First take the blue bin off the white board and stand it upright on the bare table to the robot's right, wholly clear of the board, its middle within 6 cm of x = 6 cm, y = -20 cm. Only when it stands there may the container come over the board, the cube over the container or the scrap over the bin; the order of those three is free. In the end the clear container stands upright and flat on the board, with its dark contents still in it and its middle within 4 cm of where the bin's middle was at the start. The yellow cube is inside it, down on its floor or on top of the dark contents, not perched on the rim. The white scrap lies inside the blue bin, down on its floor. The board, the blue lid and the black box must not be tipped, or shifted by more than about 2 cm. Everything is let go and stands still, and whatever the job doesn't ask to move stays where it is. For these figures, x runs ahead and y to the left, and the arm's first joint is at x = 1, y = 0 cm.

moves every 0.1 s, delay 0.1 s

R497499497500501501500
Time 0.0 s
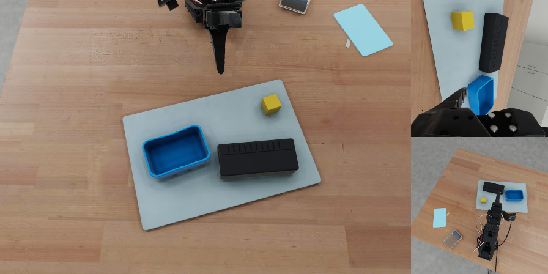C571 R510592308505563423484577562114

R494496494501503501500
R491497491504504503491
R488498489507505504491
R486501488512504505471
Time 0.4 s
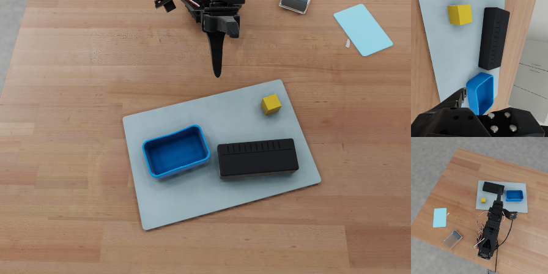C571 R507592305500568427484572568107

R485500486514502506476
R484501485518501506460
R484502485521499505471
R484503486522498504460
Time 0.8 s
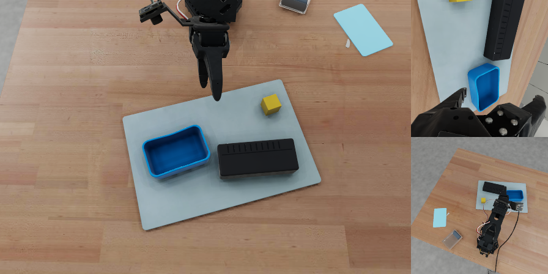C571 R502592299494584446478551583062

R484501486521497503472
R485502487519497502479
R485503486517497500491
R485505488516497500500
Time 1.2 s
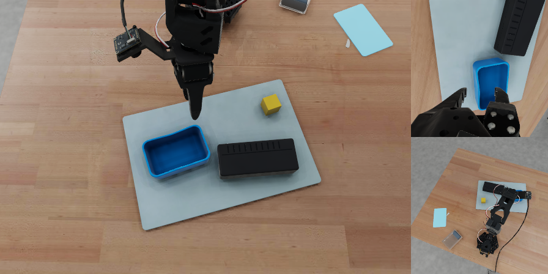C571 R496593293495596472471525592030

R486506489514497499500
R487507490512498499500
R487507490510499498500
R489508492507500499500
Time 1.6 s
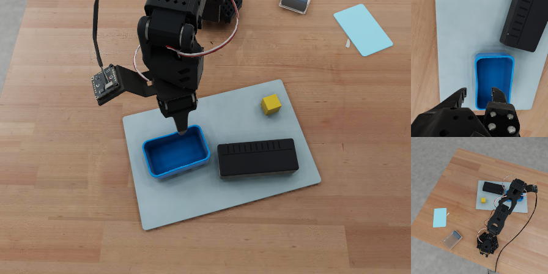C571 R492596289498600491466508594030

R491509494504500499500
R492509496
R494510497
R496506499
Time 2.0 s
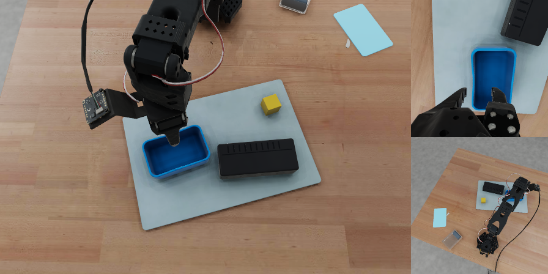C571 R490600287499600496466504594030

R496501499
R497500499
R497500499
R496500500
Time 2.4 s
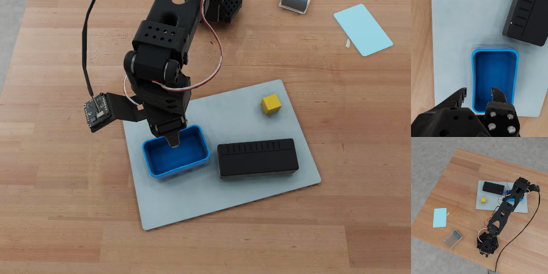C571 R490600287499600495466504594030

R497500500
hold
hold
hold
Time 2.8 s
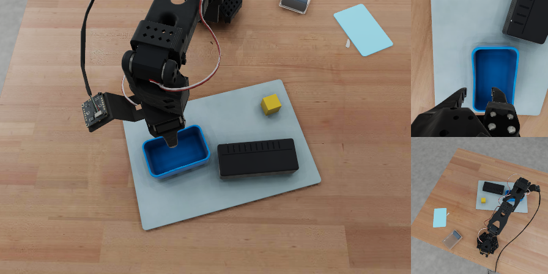C571 R489600287499600495466504594030

R501510499502500500500
R504521498504500499500
R505521498503500499493
R504515496500499500493
R503508498501500500473
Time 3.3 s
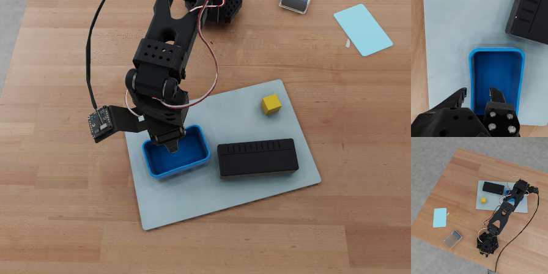C571 R489607285499600496466503594024

R503503500502500500476
R502500500501500500488
R503500502
R503491501500500500500
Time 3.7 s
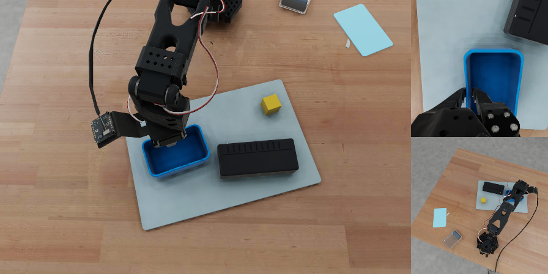C571 R489608285499600497465502594005

R502483500
R502484502500500500496
R502484499496500501496
R502490500
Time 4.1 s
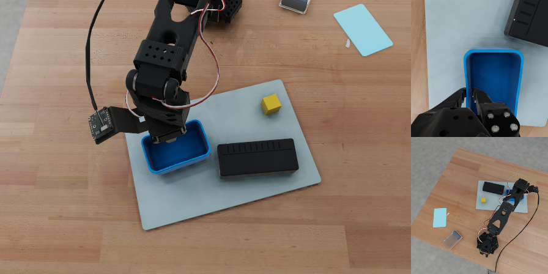C571 R490604286499600497465502594005

R501495500
R502499500
R502499500
R502499500
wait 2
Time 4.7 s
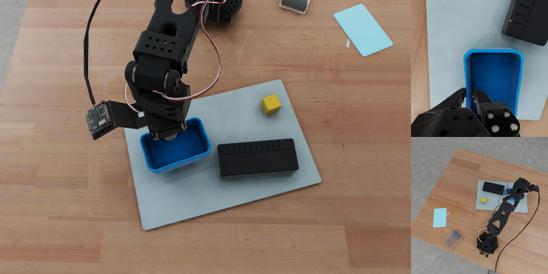C571 R490603286499600496465503594005

hold
hold
R495497504500503500496
R489495507500506500496
R483495515499509500496
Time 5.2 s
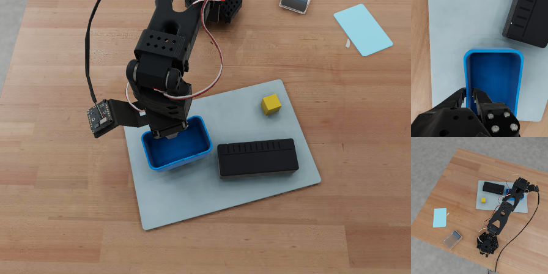C571 R489602287499600497467502594005

R478497522499512500496
R473498533500517500496
R468499540500521500496
R467499547500525500496
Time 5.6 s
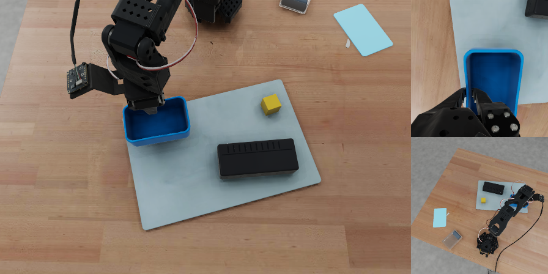C571 R479601300499600498489502599005

R467500552500528500496
R470500554500531500496
R472500555500532500496
R475501552500532500496
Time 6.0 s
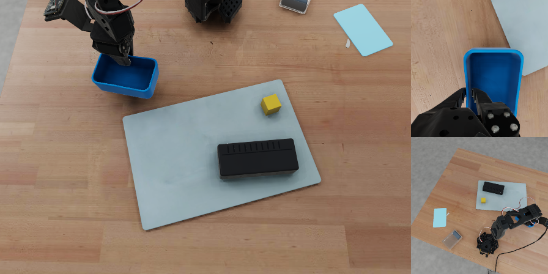C571 R468601323500600499532501595005

R477503550500531500496
R482508542500526499496
R486513535500522499496
R492517521500513499496
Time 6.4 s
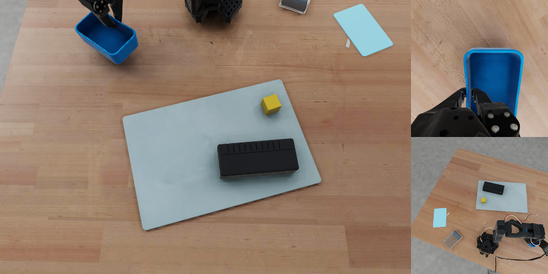C571 R460603340497600499565503576005

R497520512500507498496
R500516505500503498496
R501511503
R500506502500501500515
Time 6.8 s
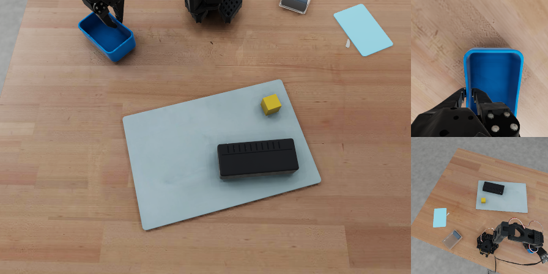C571 R459609343499600499569501572005

R500503502500501500515
R500502502500501500511
R500502502
R500502502
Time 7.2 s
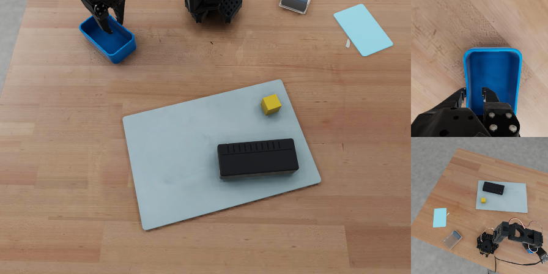C571 R459609343499600499570502572018

R501502502
hold
hold
hold
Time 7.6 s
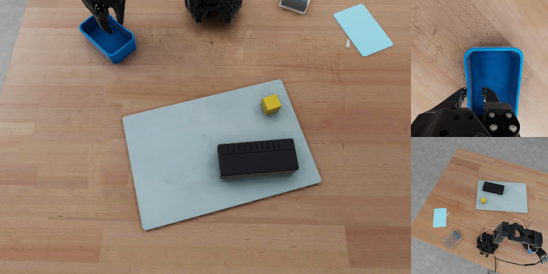C571 R459609343499600499570502571018

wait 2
R500488501
R501476502
R502473498500498501500
R501475494500496502500
R507483482500487501500
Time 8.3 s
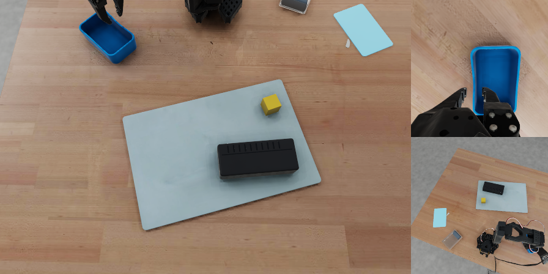C571 R461601343501600499570500571018

R510487470500478502500
R520493460500470500500
R527497456500465500500
R535498457501461499508
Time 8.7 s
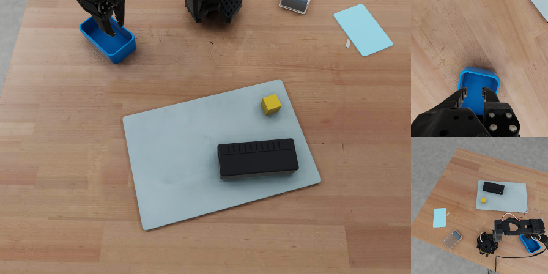C571 R467598328499600499539501592018

R539498460500461500508
R545498466500460500510
R548499470500460501506
R552499478500460500508
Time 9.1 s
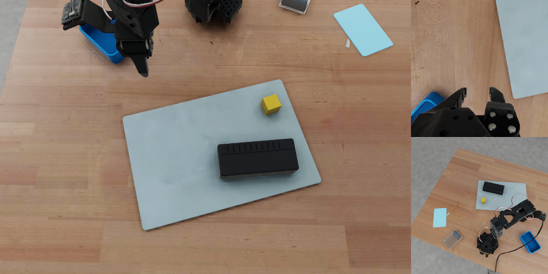C571 R484598313499600499484501599030

R554499484500460500506
R554499491500460500509
R555499498500460500506
R555499506500460500508
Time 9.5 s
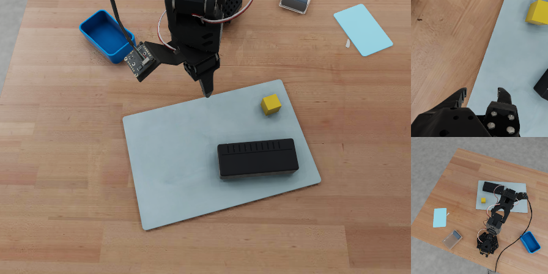C571 R506598308500600499434500575039

R554499511499460500506
R550499518499460500506
R548498523500460500500
R544499530500460500500
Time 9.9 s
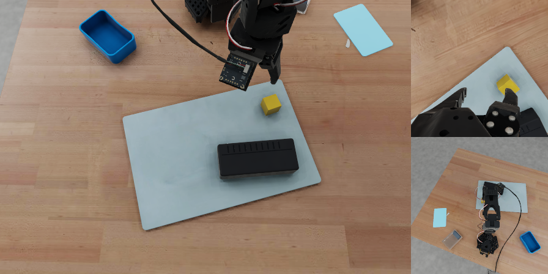C571 R527598314500600499404500528046

R540499535500460500500
R534499540500460500500
R529499544500460501500
R522499547500461501500
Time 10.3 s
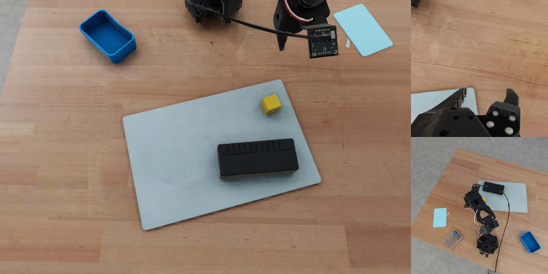C571 R542598329500600499404500473047

R517499548500461501500
R510500549500462500500
R505501549500463499500
R500505542500467500500
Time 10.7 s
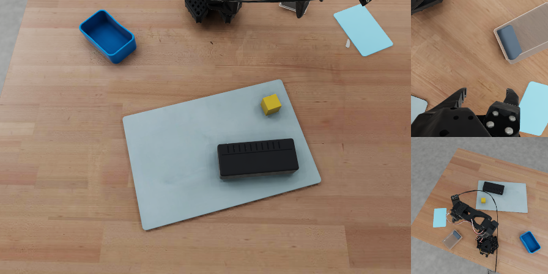C571 R548599349499600499431499428047

R497509535500472500500
R495512524500481501500
R495515515500488502500
R497509507500493501500
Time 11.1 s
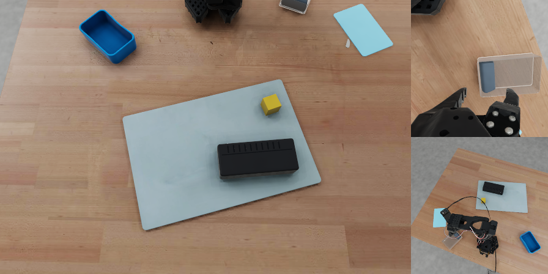C571 R547603359501600499453500412047

R498503503500496501500
hold
hold
hold
hold
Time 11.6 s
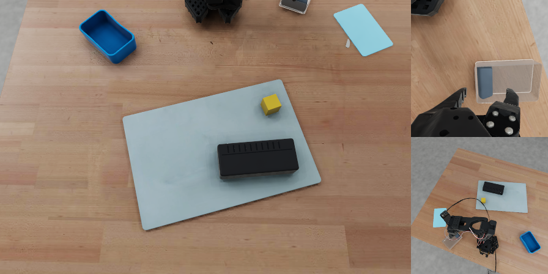C571 R547604360500600499455499411047

hold
hold
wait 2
R500509502
R501517503500498500500
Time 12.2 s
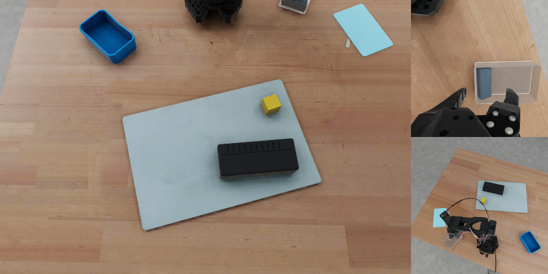C571 R548605360502600499457500410047

R499518503500498502494
R499515503500499501494
R499508502500499501460
R499502500500500501460
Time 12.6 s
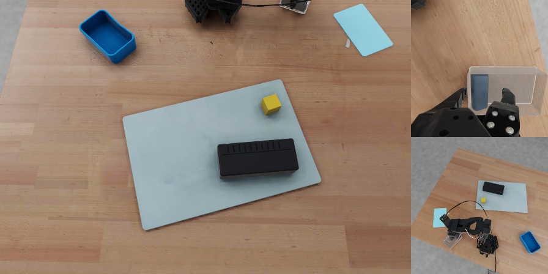C571 R547611361500600499459499409029

R500500500500501500471
R500500500500501500478
R501493499500501499478
R502486500500501499478
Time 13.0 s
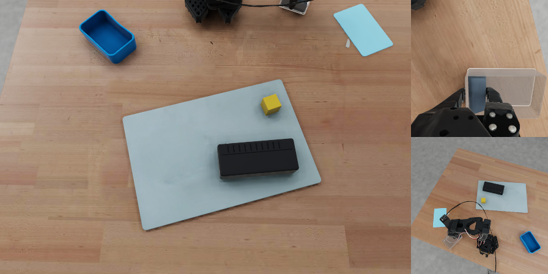C571 R547611362500600499460499409023

R500483499
R503482500
R502489500
R502495500
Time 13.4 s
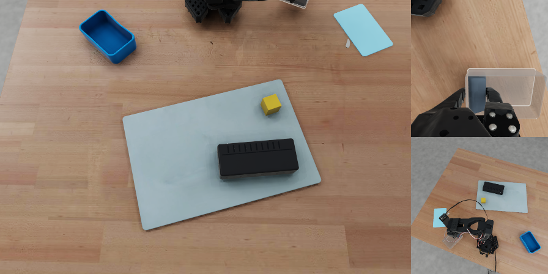C571 R547606361498600499460498409023

R502497499
R501497499
R501497500
R501497500
hold
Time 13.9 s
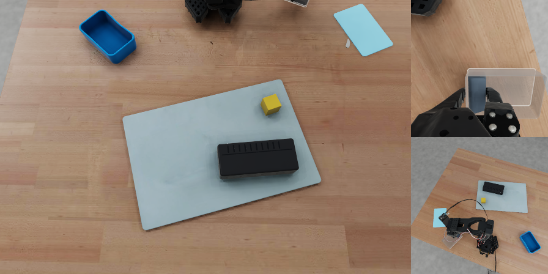C571 R547606361499600499460498409023

hold
hold
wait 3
R501490498500502500490
R502480495500503499490
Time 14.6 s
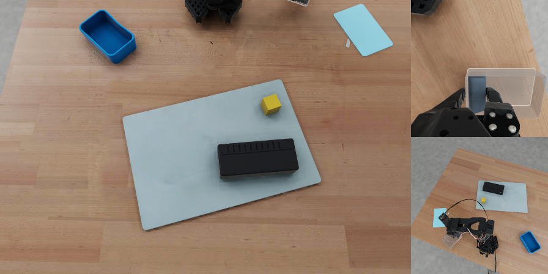C571 R547604361498600499460498409023

R505479483500512498490
R505483472500520499490
R502492460500528500490
R500500452500533501490
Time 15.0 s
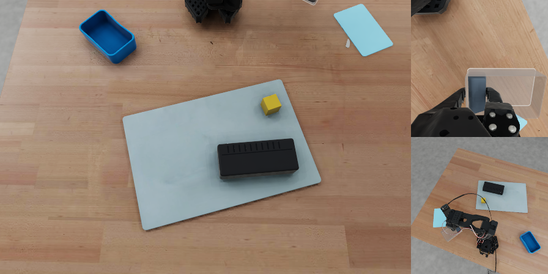C571 R548597351500600499437499422023

R495501448500535501490
R491501447500535500490
R484502447500535501490
R479502447501535501490
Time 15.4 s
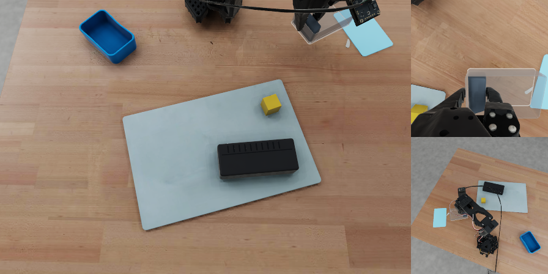C571 R545596329501600498407500463023

R473502449501535500490
R469502451501534500490
R463501454501532500490
R459502457501531500490
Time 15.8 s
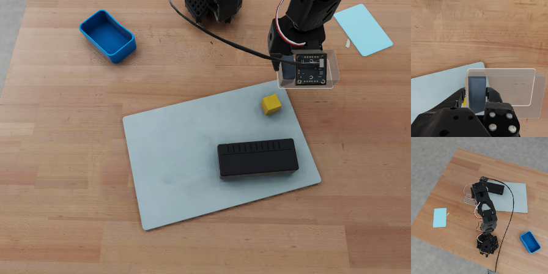C571 R532596308500600498401501511023

R455502463501530500490
R452502467501528500490
R449502471501527500490
R446503475501527500490
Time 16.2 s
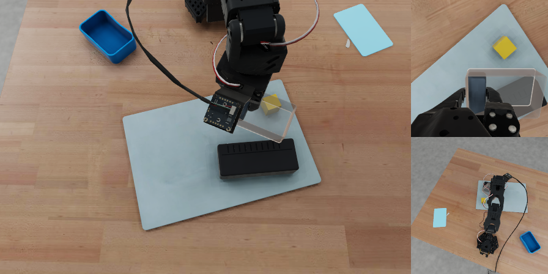C571 R512596294500600498413501550023

R448502481498524500490
R451503486496521500490
R461509491497516500490
R470514494499512500490
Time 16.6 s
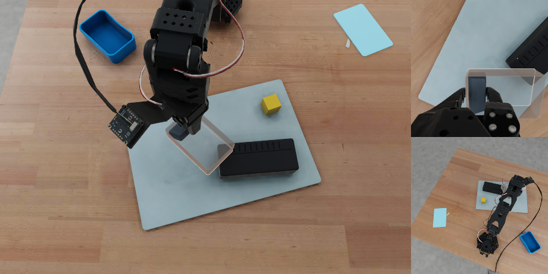C571 R493597288499600495432503573023

R481517496501508500490
R488519497502505499490
R495522499503502499490
R497524501503501499490
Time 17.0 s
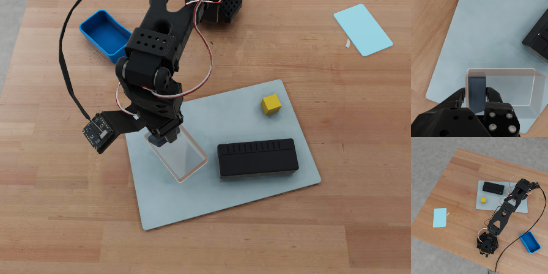C571 R487604287499600498437501578023

R499520502
R499515501
R498508500500501500517
R499504501500500500517
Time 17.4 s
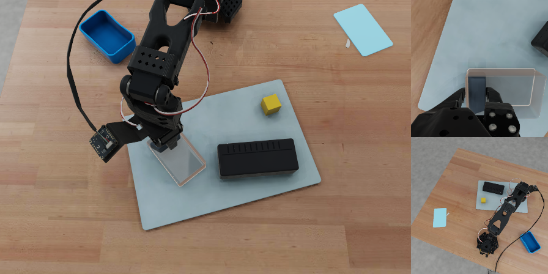C571 R487610287500600500438500578024

R499504501500500500514
R499504501
R499502500
R499502500
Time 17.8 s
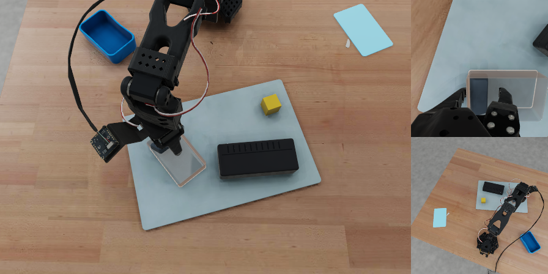C571 R487610288500600500438500578038

R498502500
hold
hold
hold
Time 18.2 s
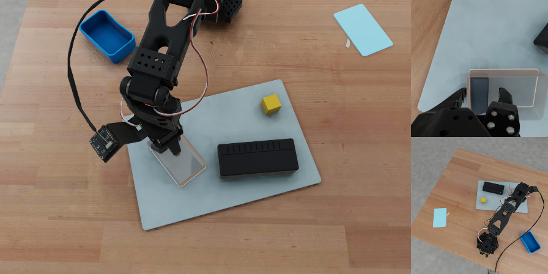C571 R487610287500600500438500578038

hold
R499487501499501500500
R498473501498502501500
R499472502497501501500
R500478501497500501500
R508485504500495500500
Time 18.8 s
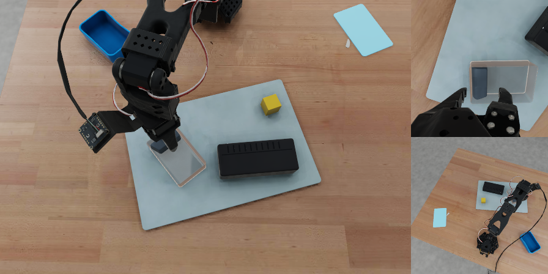C571 R487601288499600496439502579038

R517492506502490500500
R528493509500482500500
R537495512499475501500
R546496516497465501500
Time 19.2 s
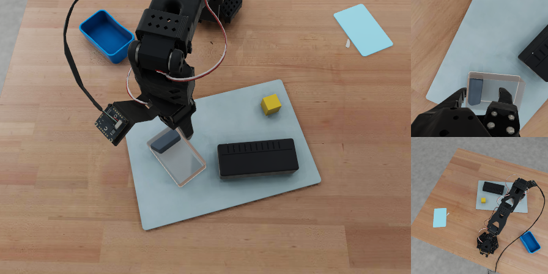C571 R496598291499600496424502564038

R552498520497458502500
R553499521497454502500
R552500520497453502500
R547504518497460501500
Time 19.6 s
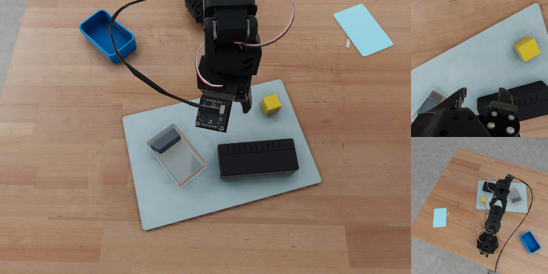C571 R517598299501600491400501505038

R541508516498466501500
R528512511499477501500
R517515507500487501500
R508510505501493501500
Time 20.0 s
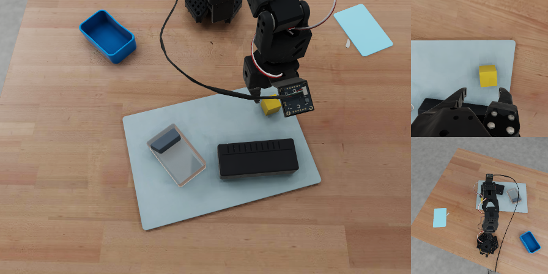C571 R529601302505599487404501472038

R503505504502496501500
R502501501
R502501501
R502501501
